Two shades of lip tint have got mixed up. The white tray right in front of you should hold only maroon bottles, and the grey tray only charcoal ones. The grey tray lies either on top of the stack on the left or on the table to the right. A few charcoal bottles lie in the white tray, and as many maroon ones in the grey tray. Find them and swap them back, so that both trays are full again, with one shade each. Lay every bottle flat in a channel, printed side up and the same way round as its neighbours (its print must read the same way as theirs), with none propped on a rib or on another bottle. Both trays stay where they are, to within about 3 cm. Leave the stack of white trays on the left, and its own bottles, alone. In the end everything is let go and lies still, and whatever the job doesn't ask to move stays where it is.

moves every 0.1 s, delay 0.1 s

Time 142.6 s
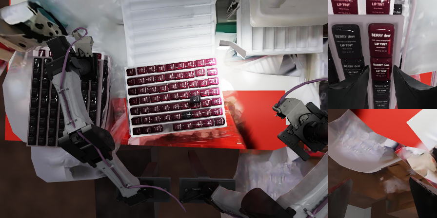C586 R601666232496600501571502571087 L418705297503596529600499493034

L500499500501500500490
L501499500501500500490
L501499499501500500495
L501500498500500500495
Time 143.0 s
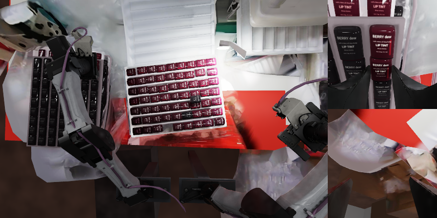C586 R601666232496600501571502571087 L418705298502595530600500493031

L501488498502500500495
L500477500504500501505
L501474499504500501500
L501471498504500501500
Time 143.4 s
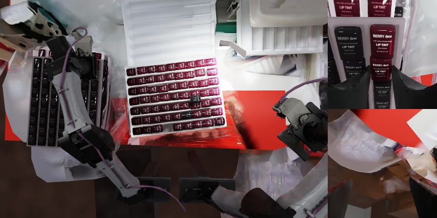C586 R601666232496600501571502571087 L418704298502595530600500493031

L501465498504500502500
L501460499505500502500
L500454500507500503500
L499450501508500503500
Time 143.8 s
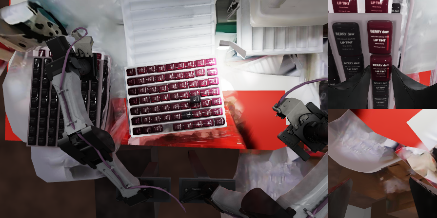C586 R601666232496600501571502571087 L419703297502595530600500493031

L497444504510500504500
L496442507512500505500
L507450507510504505500
L519456505508509505500
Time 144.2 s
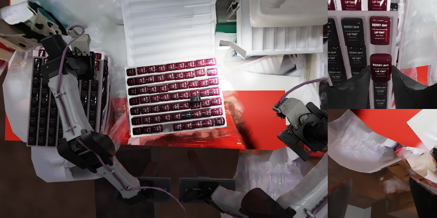C586 R601666232496600501571502571087 L419695296501594533600502493031

L533465501505514505500
L541474497502517505500
L535480496502516504500
L532478493502516505500
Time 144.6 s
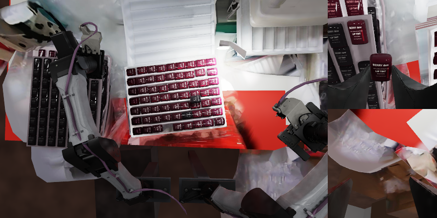C586 R601666232496600501571502571087 L431691297504594533598503480031

L531475490503516505500
L531471490504516505500
L534470489504517505500
L534472487504518506500
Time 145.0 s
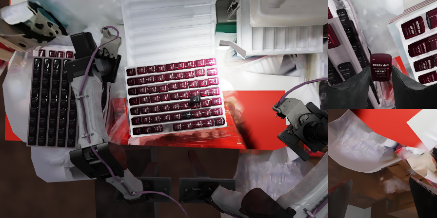C586 R601666232496600501571502571087 L443691293508595529594503465031

L531476486504517505500
L530478484504517505500
L529479482503518505500
L526479483503517505500
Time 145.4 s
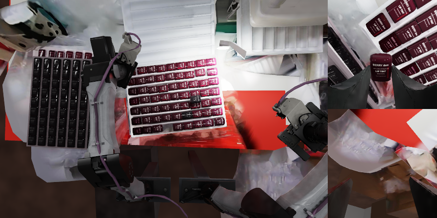C586 R601666232496600501571502571087 L456689288511596526586504449031

L527480482504517505500
L527482478503518505500
L523483480503516505500
L523484479504517505500
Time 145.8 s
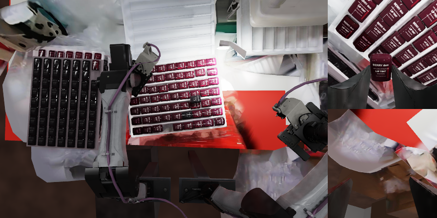C586 R601666232496600501571502571087 L467688281513597522576505435031

L523486475503518505500
L520486477503517504500
L520487477504518504500
L520489474504518504500
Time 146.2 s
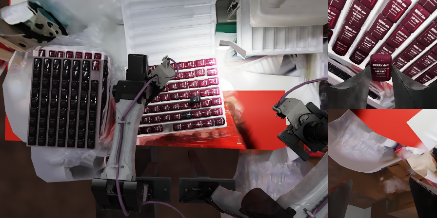C586 R601666232496600501571502571087 L476688273514597518563505423031

L517490477503516503500
L517491476503517503500
L516493473503518503500
L514493475503517503500
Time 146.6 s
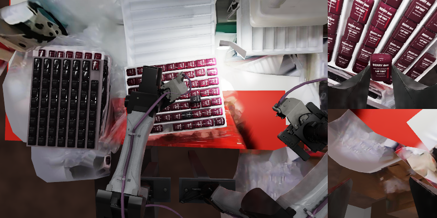C586 R601666232496600501571502571087 L484690264514598513549505413031

L514494475504518503500
L513496473504519503500
L510496476503516503500
L509498475503517502500
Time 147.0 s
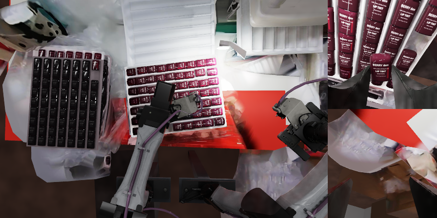C586 R601666232496600501571502571087 L490692253514599509532504406031

L507501476503517502500
L507501475502516502500
L506503484502513502500
L505505491503509501500
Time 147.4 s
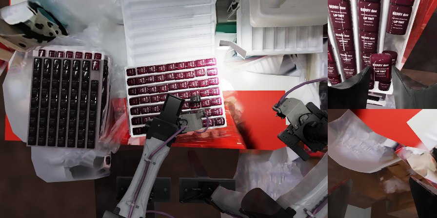C586 R601666232496600501571502571087 L494695244513599505517503402031

L503506494502507501500
L502504495502506501500
L502501498502505501500
L501498500502504501500
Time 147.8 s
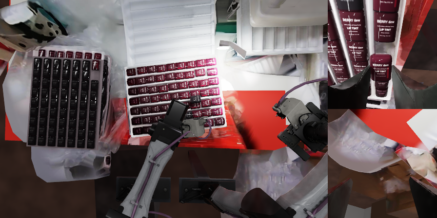C586 R601666232496600501571502571087 L496699241512599503511502401031

L500499501502502501500
L500502501
L500504500
L500505499500501501500
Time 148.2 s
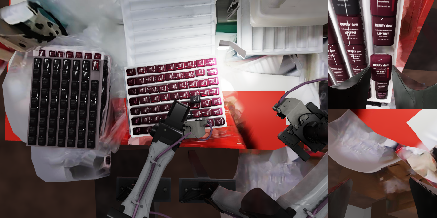C586 R601666232496600501571502571087 L496700240512599504510503401031

L500503500
L499502501
hold
hold
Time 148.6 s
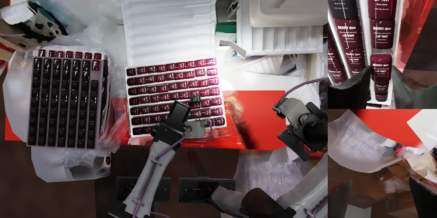C586 R601666232496600501571502571087 L497701240512599504509503400031

hold
L498503500499500502500
L497506500
L497506501498500502500
L498502502500500501500
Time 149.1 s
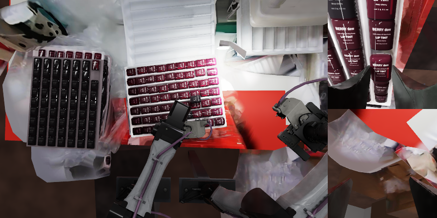C586 R601666232496600501571502571087 L496702240511599502509501400031

L499499503
L499499503
L499499503
L499499503
L499499503
L499498503
L500499503
L500499503
L500499503
L500498503
L501498502
L501499502
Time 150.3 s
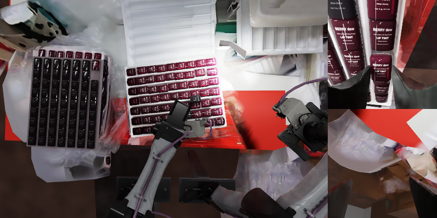C586 R601666232496600501571502571087 L496703240510599503509502400031

L501498501
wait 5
L507498499501502498500
L513498498502503498500
L514498498502503498500
L514499499502502497500
L509503500501500498500
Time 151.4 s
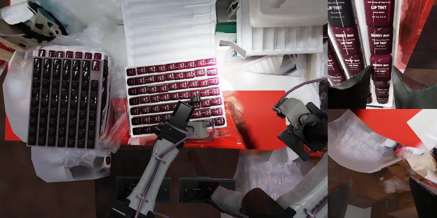C586 R601666232496600501571502571087 L498703240511599503506502400031

L506507498499499500500
L501510497497498501500
L497512498496497501500
L498504501499497499500
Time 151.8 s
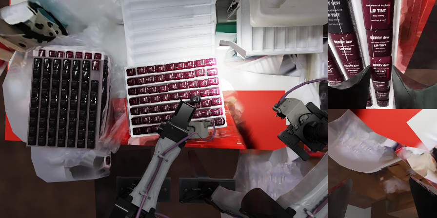C586 R601666232496600501571502571087 L499705240510600501506501400031

L501496503502498498500
L501496503502498498514
L501496503502498498507
L501496503502498498500
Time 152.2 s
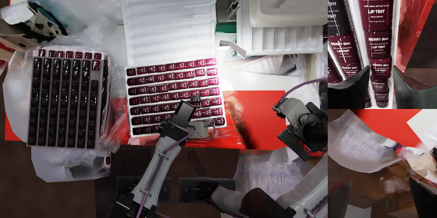C586 R601666232496600501571502571087 L499705240509600500506500400037

L501496503502498498500
L501496503502498498500
L501496503502498498500
L501496503502498498500
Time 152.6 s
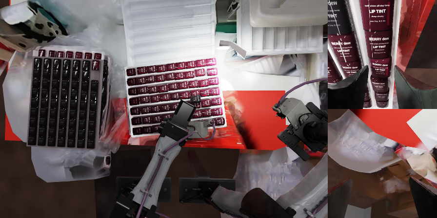C586 R601666232496600501571502571087 L499705240509600501506500400038

L502490503504499497500
L503484504506499496500
L502483502506500496500
L501485499504500497500
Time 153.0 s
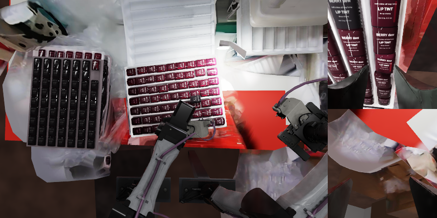C586 R601666232496600501571502571087 L499701242512599506507506400038

L500484498504500497500
L500482498504500497500
L506482503501500498508
L512485508499500500508
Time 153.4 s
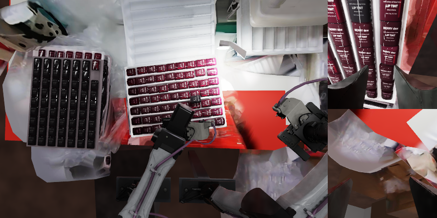C586 R601666232496600501571502571087 L500695243516598513508512401039

L522492517495499503505
L528503520491499506500
L524510513491500506500
L523515510492500506495
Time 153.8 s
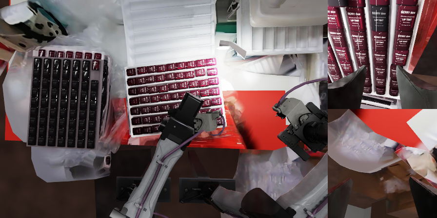C586 R601666232496600501571502571087 L506690250515598511509509401045

L521516509493500506495
L523519510494500506491
L514518503494500506494
L509519498496500506500
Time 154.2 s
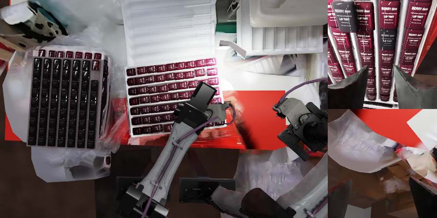C586 R601666232496600501571502571087 L514693255513599506510504401037

L506520496497501505500
L506522495497501505500
L505522495497501505500
L503522494496501505500
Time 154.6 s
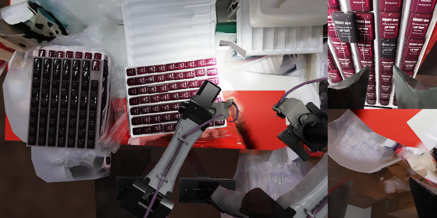C586 R601666232496600501571502571087 L516695255512599505511504401035

L501519493496501505500
L501520492496501505500
L501520492497502505500
L501523491496502505500
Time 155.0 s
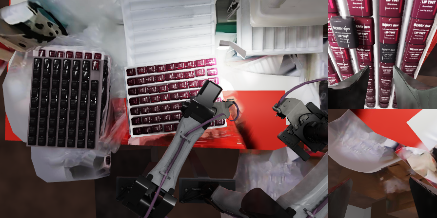C586 R601666232496600501571502571087 L517697256512599505511503401035

L499522490496502505500
L497522489495502506500
L496520488495502506500
L496520487495502506500
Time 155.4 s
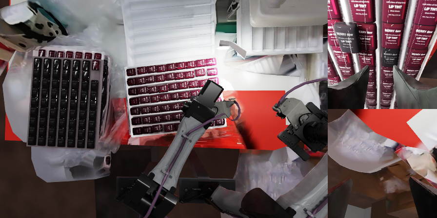C586 R601666232496600501571502571087 L518698256513599506511504401035

L496519487495502506500
L496519487495501506500
L495516489495501505500
L496510494497500503500
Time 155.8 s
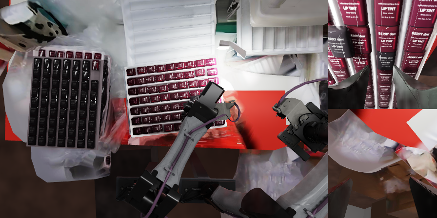C586 R601666232496600501571502571087 L518701254510600502510502400035

L498503498
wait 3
L500504498499500501500
L500509498498500502500
L499512497497500502500
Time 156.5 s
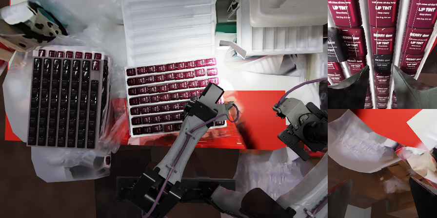C586 R601666232496600501571502571087 L517703253507600501510500400035

L499511497497500502500
L499508499
L499509498498500501500
L498511498497500502500
L499508498498500501500
L500506499
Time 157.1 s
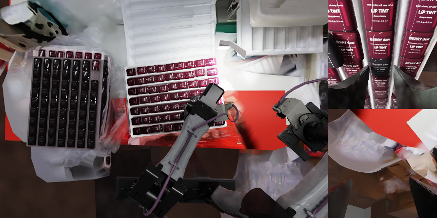C586 R601666232496600501571502571087 L517705253506600499510499400035

L500506499
L500506499
L500506499
L500506499
L500506499
L500506499
L500506499
L500506499
L499506499
L500506499
L500506499
L500506499
L500506499
L500506499498500500495
L500506499498500500495
L500506498498500500494
L500505497498500500494
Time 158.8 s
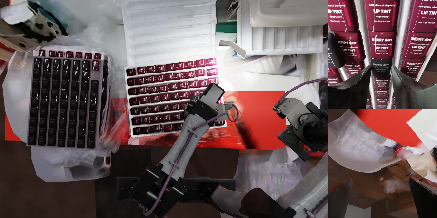C586 R601666232496600501571502571087 L517705253505600500510499400031

L500505497498500500495
L500506497498500500495
L500506497497500499507
L500505497
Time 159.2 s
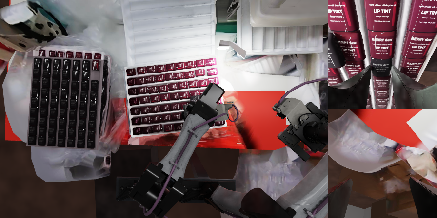C586 R601666232496600501571502571087 L517705253505600500510500400030

L500505497
L500505497
L500505497
L500505497
L500505497
L500505497
L500505497
L500505497
L500505497
L500506497
L500505497
L501498499500500498500
L503490501502500496500
L502486500502500496500
L501482499503500496500
L502475500504500495500
L502469501506500494500
L506460506509500492500
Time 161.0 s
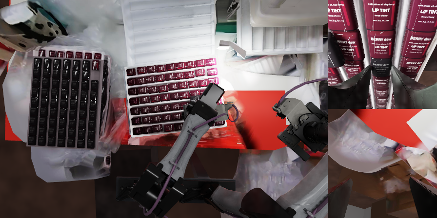C586 R601666232496600501571502571087 L517705253505600500510499400030

L509453511511500490500
L504452519510496490500
L499453527509492490500
L492456538510487490500
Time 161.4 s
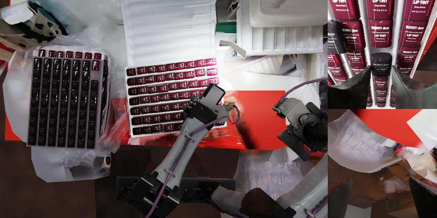C586 R601666232496600501571502571087 L517699253507600502511501401030

L485460546510483490500
L485467540508484492500
L483472538506484493500
L480477537505483494500
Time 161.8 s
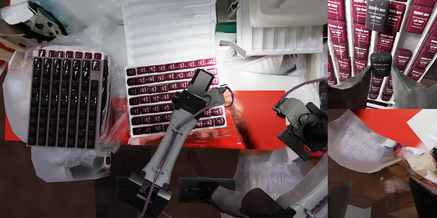C586 R601666232496600501571502571087 L511692264511599509526506404030

L480478536505484494500
L476477537506483494500
L475477537506483494500
L475478535506484494500
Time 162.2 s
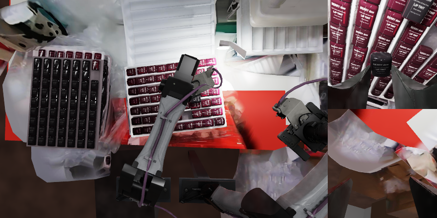C586 R601666232496600501571502571087 L503690274511599511543506410030

L471479534506483495500
L469479532506483495500
L469478532506484495500
L466479531507483495500
